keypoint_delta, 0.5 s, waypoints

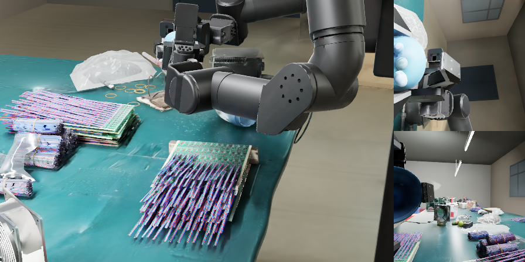R -46 347 1344, -46 0 -89, -1 100 0, 107. L -40 347 1355, -6 0 100, 99 10 6, 72. Camera 561, 0 38 92, 100 0 0

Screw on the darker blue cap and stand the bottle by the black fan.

R522497554560538464515520508 L504503465457485499537504502
